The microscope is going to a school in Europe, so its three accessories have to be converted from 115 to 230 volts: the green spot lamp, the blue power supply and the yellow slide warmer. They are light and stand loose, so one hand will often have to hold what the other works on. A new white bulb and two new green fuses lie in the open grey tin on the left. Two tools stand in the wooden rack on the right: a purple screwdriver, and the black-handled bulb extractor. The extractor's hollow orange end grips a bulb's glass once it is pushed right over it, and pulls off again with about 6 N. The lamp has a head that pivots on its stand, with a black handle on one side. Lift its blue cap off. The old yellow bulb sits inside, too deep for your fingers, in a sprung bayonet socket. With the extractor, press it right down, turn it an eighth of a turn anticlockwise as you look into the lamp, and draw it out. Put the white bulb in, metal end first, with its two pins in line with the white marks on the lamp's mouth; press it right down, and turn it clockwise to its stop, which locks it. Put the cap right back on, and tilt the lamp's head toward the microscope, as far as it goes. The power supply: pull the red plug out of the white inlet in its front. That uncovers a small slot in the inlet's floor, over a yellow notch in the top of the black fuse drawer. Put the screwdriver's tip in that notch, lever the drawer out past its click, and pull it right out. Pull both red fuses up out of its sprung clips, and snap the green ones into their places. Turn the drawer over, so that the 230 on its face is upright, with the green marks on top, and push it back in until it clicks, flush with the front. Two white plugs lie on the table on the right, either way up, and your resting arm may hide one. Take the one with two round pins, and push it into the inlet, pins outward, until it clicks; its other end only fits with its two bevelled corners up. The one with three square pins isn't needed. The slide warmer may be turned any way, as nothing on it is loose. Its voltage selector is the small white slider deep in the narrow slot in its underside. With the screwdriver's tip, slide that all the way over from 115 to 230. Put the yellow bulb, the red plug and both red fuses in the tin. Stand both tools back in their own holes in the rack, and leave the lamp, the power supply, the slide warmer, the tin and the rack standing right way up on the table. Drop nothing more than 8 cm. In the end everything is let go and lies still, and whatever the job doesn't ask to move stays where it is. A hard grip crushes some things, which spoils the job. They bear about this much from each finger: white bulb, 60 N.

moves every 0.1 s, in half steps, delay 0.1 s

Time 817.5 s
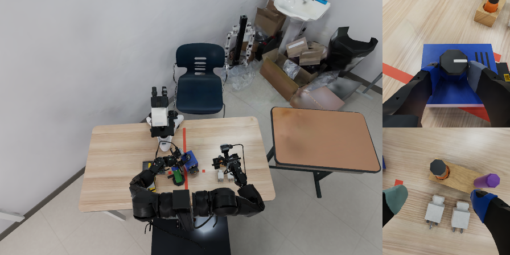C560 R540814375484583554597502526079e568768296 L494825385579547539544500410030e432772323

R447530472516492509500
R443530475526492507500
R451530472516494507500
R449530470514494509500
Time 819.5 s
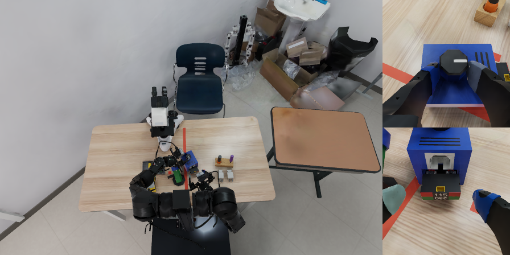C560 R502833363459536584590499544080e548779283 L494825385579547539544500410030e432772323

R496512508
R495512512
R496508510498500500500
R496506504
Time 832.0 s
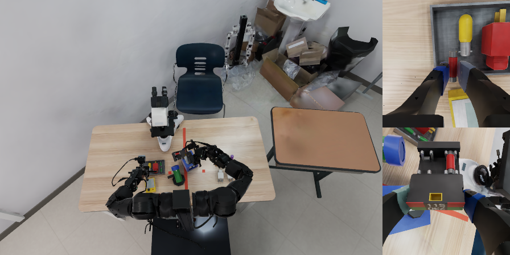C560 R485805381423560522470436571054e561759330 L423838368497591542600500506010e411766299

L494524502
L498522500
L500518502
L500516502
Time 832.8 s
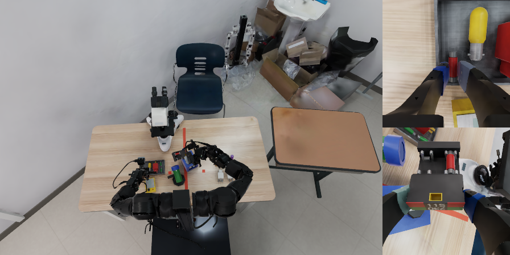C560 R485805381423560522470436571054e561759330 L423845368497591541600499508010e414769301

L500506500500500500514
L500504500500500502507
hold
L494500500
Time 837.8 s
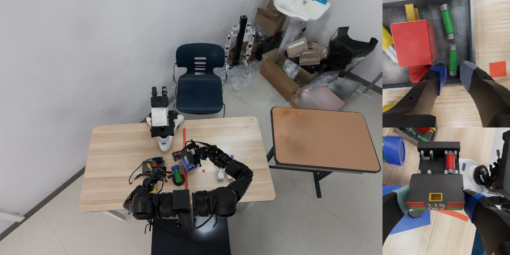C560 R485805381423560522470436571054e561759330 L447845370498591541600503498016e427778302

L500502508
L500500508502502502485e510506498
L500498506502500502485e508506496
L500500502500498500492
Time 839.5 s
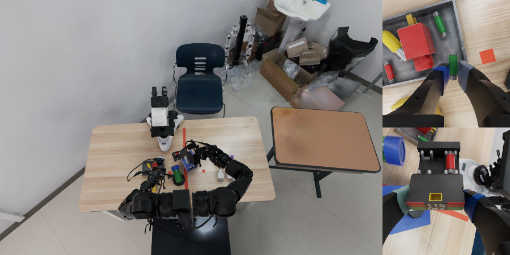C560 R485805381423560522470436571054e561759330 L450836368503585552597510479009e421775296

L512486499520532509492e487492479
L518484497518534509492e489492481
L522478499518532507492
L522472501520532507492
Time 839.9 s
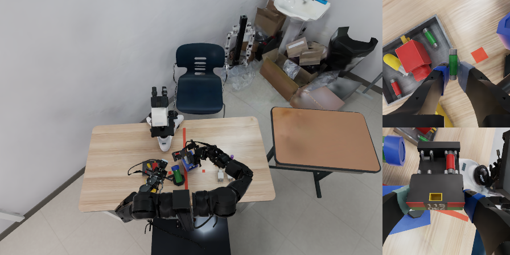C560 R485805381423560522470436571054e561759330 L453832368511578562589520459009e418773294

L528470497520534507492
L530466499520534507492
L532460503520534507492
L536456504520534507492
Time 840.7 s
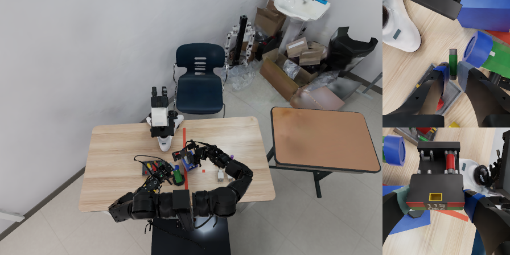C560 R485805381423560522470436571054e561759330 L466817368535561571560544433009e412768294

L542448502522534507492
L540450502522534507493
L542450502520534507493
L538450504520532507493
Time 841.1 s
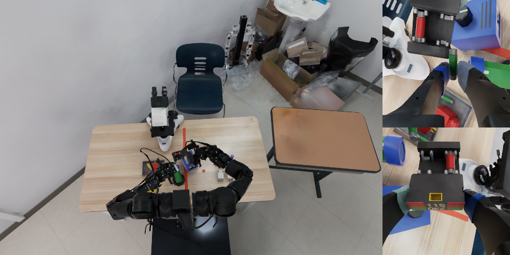C560 R485805381423560522470436571054e561759330 L474807369549554569540556428009e410765297

L538450502520532507493
L524476507512518505493
L511500513504504500493
L505512512
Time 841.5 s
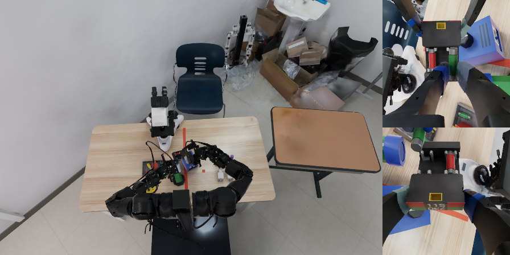C560 R485805381423560522470436571054e561759330 L479802370556549567530563428009e410765300

L504510510
L504508510
L506508510
L506508510
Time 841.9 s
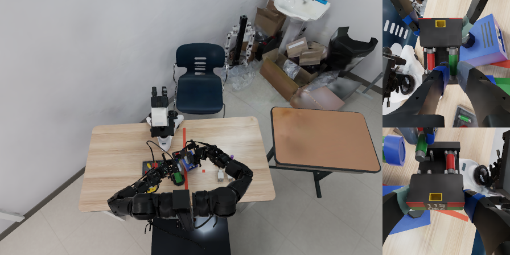C560 R485805381423560522470436571054e561759330 L479804372556549567530563428009e411766301

L504504508
L502502504
hold
hold
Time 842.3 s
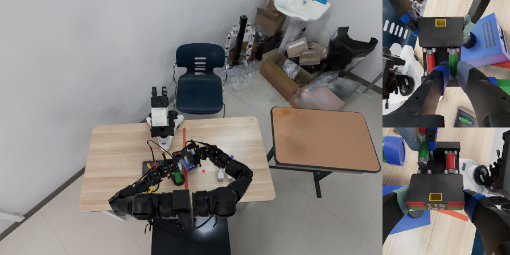C560 R485805381423560522470436571054e561759330 L480805373556549567530563428009e412767301

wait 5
L500502502
L498506504502500498492
L500510506
L502512508
L502510506
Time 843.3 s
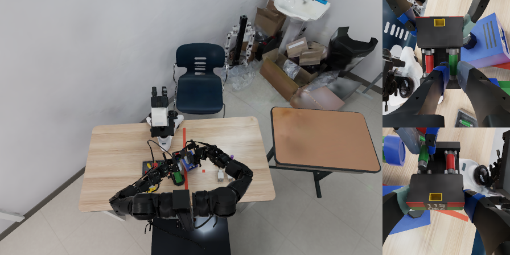C560 R485805381423560522470436571054e561759330 L480807374557548566530563429009e413767302

L502508508
L502508510
L502508510
L500510510
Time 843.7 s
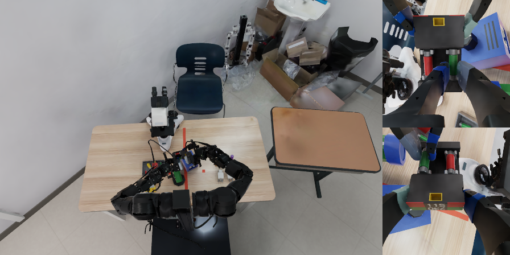C560 R485805381424561522470436571054e561759330 L481808375557548567530563429009e414769303

R498496498 L499510512
R496496496 L498510510
R496498496 L498510510
R498498496 L497512512
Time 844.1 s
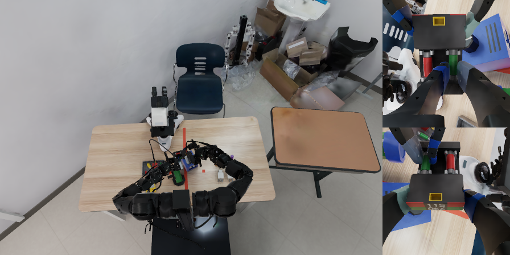C560 R486806382424561523470436571054e561759330 L482809377558547566530563429009e416770304

R496496496 L495512512
R492496494 L492510508
R488494493 L490508506
R490494494 L490508504498498506492
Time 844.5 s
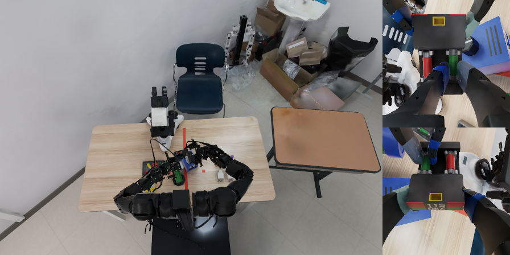C560 R487806382425562524470436571054e561759330 L483809377559546566530563429009e416770305

R490494494 L488508503498498506492
R490494494 L488508505
R490494494 L490506506
R490496494 L490506506
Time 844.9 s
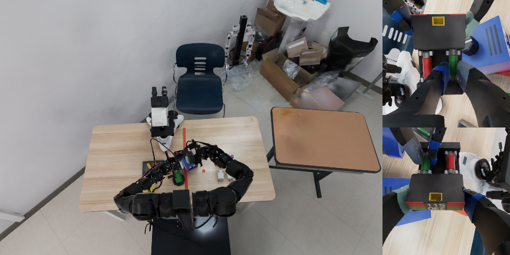C560 R487806382425562524470436571054e561759330 L483810377559547565529563428009e416770305

R490496494 L490506504
R490496494 L484500499500494502492
R490494494 L480494493498494502493
R492496494 L484494493
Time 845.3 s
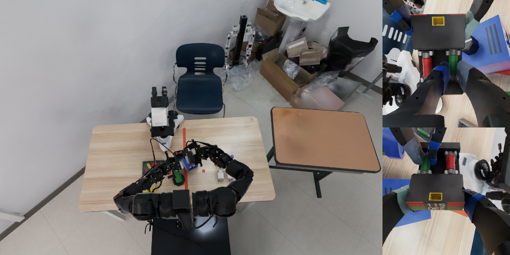C560 R486805381424561523470436571054e561759330 L482809377558548566529563428009e416770305

L490498498
L494500500500496502514
L494500502500496502510
R504502504 L494502502500496500506
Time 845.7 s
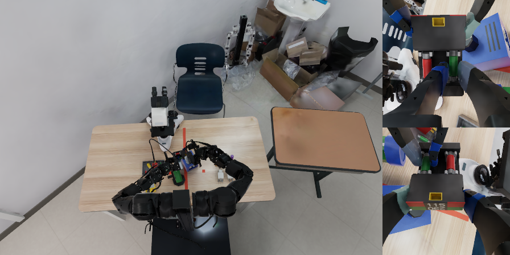C560 R484805380422560521471437571054e561759330 L481808376558548566530563429018e415769304

R510506508 L494504500
R508506508 L494504500
R508506506 L496502500
R508504506 L493484484
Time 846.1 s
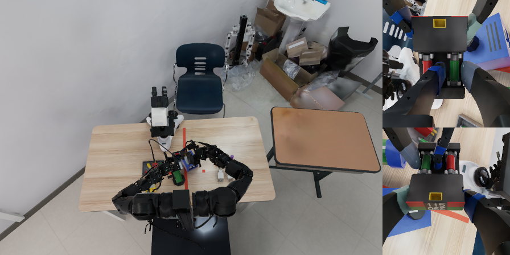C560 R484805380423560521470436571054e561759330 L481808376557548567530563429018e414768303

R508504506 L489466468
R508504504 L489448483500502500500
R506504504 L492440508500504498500
R502502502 L497458520
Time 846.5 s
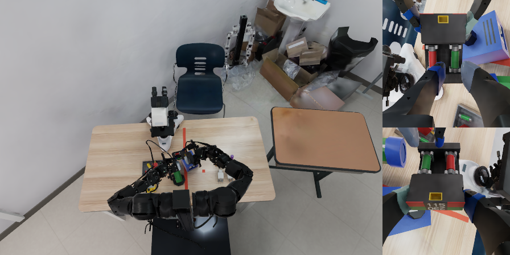C560 R484805380423560522470436571054e561759330 L477801374556550566530562428018e411766301

L503484520
L507502512500504500500
L509502512
L510498510
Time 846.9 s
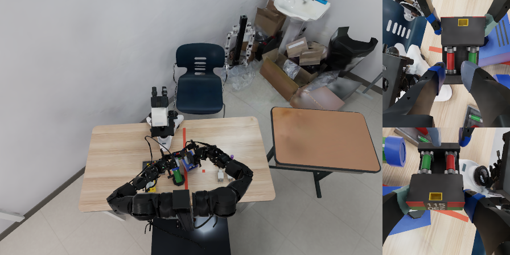C560 R484805381423560522470436571054e561759330 L477800377556550567529563428018e411765303

L510496504
L508496500
L508496498
L508496498
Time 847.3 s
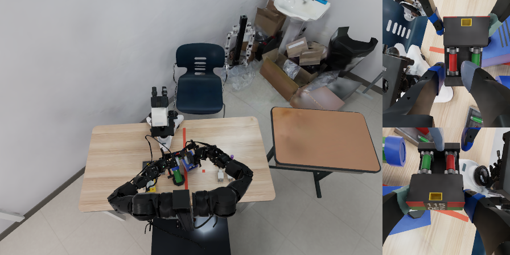C560 R484805381423560522470436571054e561759330 L477800378556549566529563428018e411765304

L506496500
hold
hold
hold
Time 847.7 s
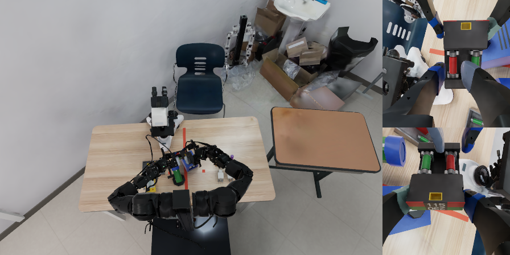C560 R485805381423560522470436571054e561759330 L478800378557549566529563428018e412766304

hold
L502508504
L504514508
L500514508500502500500
L500510510
L497512512502500500500
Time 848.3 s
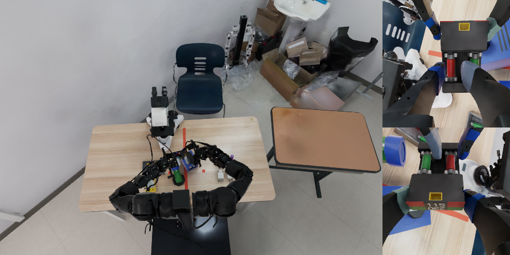C560 R485805381423560522470436571054e561759330 L479802379558548565528563428018e413766305

L501512512
L498508508
L498504506
L498504504
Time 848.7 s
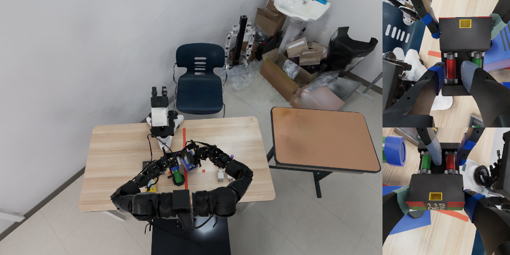C560 R485805381423560522470436571054e561759330 L479803381559548565528564428018e414767306

L498502504500498500482
L498500502502498500482
L500502500500500500492
L500502500500500500492
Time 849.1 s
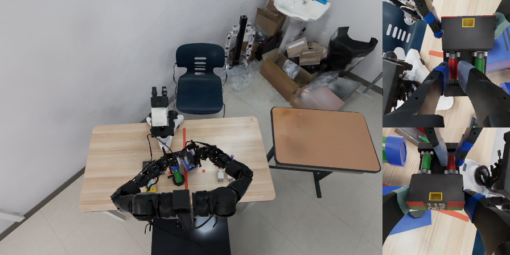C560 R485805380423560522470436571054e561759330 L479804381558547566528564429009e413767306

L500502500500500500492
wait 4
L493486486
L487474471498498500492
L481478467494490496492
L479492473488482495492
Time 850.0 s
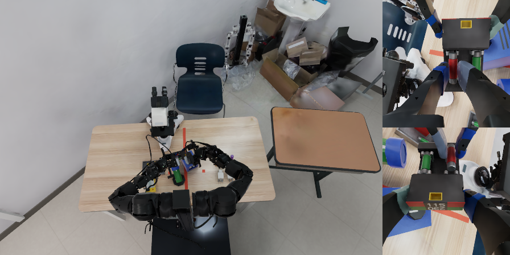C560 R484805380423560522470436571054e561759330 L477800377557548567531563428009e412766303

L477512483484474493492
L478522493482470489492
L474532495478468491492
L472532495478468491492
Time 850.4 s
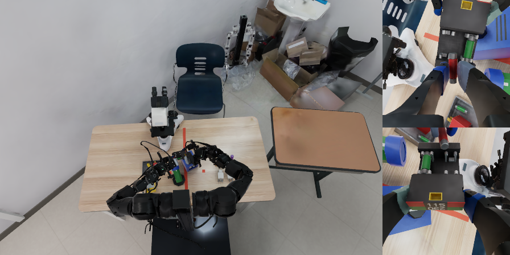C560 R485805381423560522470436571054e561759330 L472805375546554570548552429009e411766300

L472532495480466491492
L474532495480466491492
L474532495478468491492
L470534495478468493492
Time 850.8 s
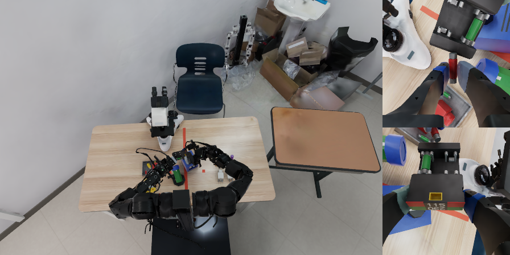C560 R485805381423560522470436571054e561759330 L467811374533562571566538436009e413769298

L472534495480466491492
L474534495478466491492
L472534495478468491492
L472530497480468491492
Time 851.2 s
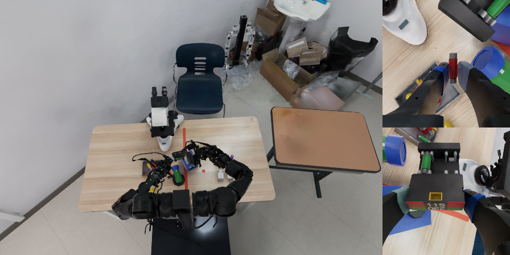C560 R485805381423560522470436571054e561759330 L462817374521570568582526448009e417772297

L472534493478466491492e524520493
L474534493478466491492e526520493
L474534493478466491492
L472532493478466491492
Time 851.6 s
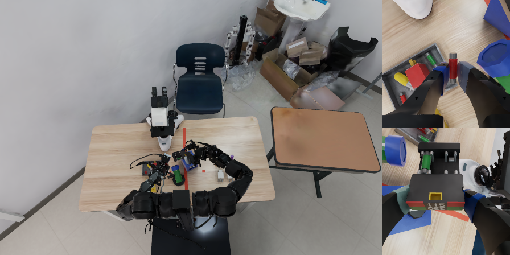C560 R485805381423560522470436571054e561759330 L456824373510578561593514466009e421775296

L472532495478468491492
L472530495480468491492
L472530497480466491492
L474532497480466491492
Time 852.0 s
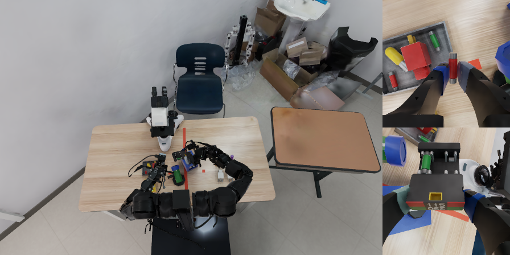C560 R485805381423560522470436571054e561759330 L451831371503586550599505486009e424777297

L478538499484472493492
L484538499488480493492
L488532499490484496492
L492524504496492498492
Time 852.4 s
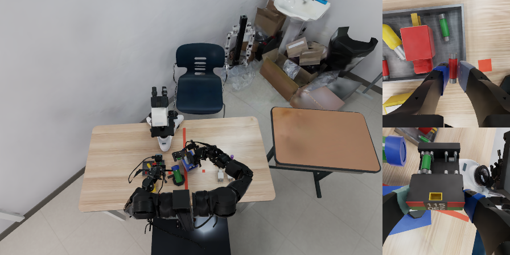C560 R485805381423560522470436571054e561759330 L448839370499591542600501501009e428779299

L498520504
L498520502e516508499
L500516502e516508499
L500514500
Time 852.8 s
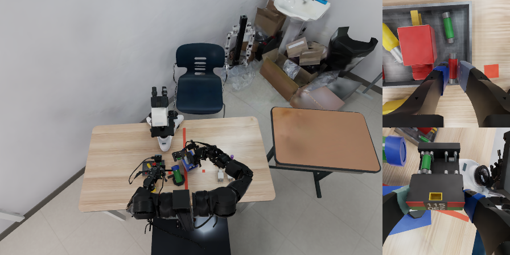C560 R485805381423560522470436571054e561759330 L448842371499591542600500502009e430780300

L498516498
L498512498
L498508500
L498506502
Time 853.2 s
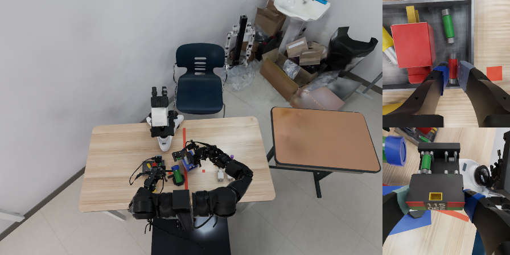C560 R485805381423560522470436571054e561759330 L447845371499591542600500503009e432781300

L498504500500498500514
L500502500500498500506
hold
hold
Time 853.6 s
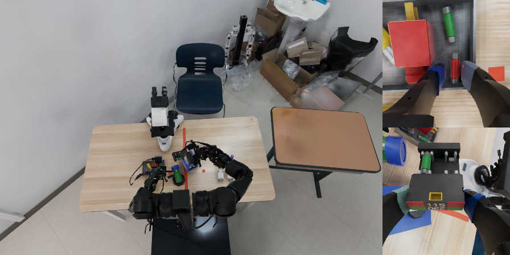C560 R485805381423560522470436571054e561759330 L448845370499591541600500503015e432781300

hold
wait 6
L498472504500498502500
L498444506500496506500
L503448522501488516500
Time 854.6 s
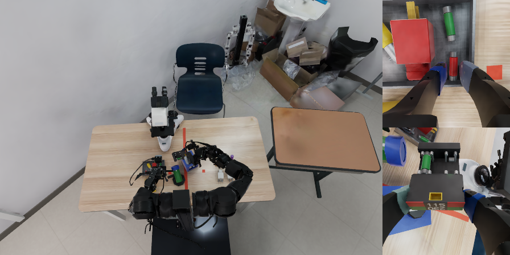C560 R485805381423560522470436571054e561759330 L447841371496591540600502506015e433781301

L509468532499482520500
L519486523497488512500
L507500518500492508500e541510516
L495508514498492510500e544510510
